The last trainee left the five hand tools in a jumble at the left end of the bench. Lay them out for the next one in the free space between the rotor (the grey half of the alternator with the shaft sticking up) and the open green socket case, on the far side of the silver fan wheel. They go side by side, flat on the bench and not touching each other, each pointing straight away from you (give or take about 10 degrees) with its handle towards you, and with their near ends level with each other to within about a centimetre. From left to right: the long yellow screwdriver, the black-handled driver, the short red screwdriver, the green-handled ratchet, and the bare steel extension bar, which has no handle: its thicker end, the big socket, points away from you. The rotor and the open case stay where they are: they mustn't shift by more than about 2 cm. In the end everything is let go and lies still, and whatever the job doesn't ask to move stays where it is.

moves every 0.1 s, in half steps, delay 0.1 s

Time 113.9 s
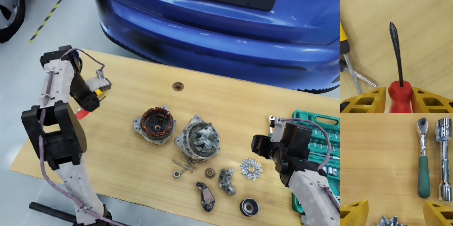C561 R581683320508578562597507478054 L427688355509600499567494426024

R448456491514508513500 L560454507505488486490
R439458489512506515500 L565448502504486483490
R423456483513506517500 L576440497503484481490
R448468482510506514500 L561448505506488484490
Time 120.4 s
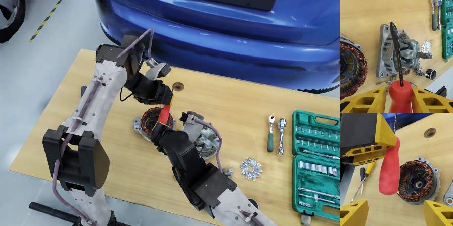C561 R500652318475548584581558492054 L499657338564577496571439464024

R495502512506504509500 L498500500
R490506525512508515500 L498500499502498500490
R490526532511512518500 L496502499
R492556527503514514500 L494502493500498502490
R498566517498512509500 L492504494
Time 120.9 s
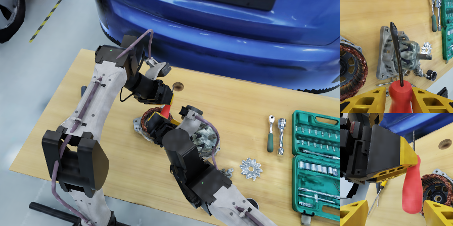C561 R497646324473533590573569497054 L500657339564577498571440463024

R502564514497510505500 L493506496
R502554510497510505500 L493506498
R504552507497508505500 L494506500
R505552503496506501500 L494506500
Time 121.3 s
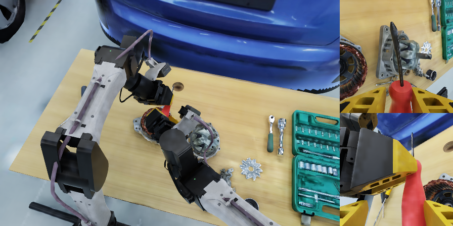C561 R495649328476527593567574496054 L499657338564577498571440463024

R502552501496506501500 L494506500
R503550503496504499500 L494506500
R501550498493502498500 L495506497
R500548494491498496500 L495506497
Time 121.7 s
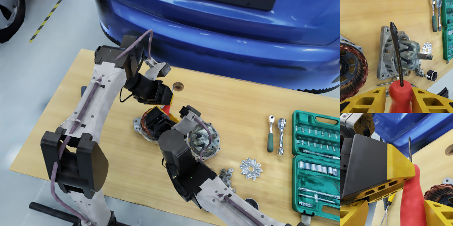C561 R496650331479523595563577495054 L499657339563577498571441463024

R502548491490498494500 L495504497
R506550490490498494500 L497504497
R505550488490498494500 L497504497
R503550489490498494500 L495504497
